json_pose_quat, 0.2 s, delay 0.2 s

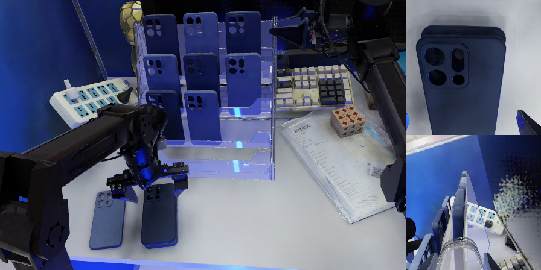R 578 -32 301, 6 100 5, 95 -5 -30, 41. L 316 232 65, 1 0 -100, 17 -99 1, 87. Camera -121 2 766, 65 15 -74, 9 -99 -12
{"right": {"position": [0.578, -0.032, 0.301], "rotation": [0.569, -0.570, -0.390, -0.446], "gripper": 0.041}, "left": {"position": [0.316, 0.232, 0.065], "rotation": [0.002, 0.997, 0.083, 0.004], "gripper": 0.087}}

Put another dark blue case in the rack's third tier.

{"right": {"position": [0.579, -0.031, 0.301], "rotation": [0.569, -0.571, -0.389, -0.447], "gripper": 0.026}, "left": {"position": [0.314, 0.233, 0.064], "rotation": [0.000, 0.996, 0.084, -0.003], "gripper": 0.088}}
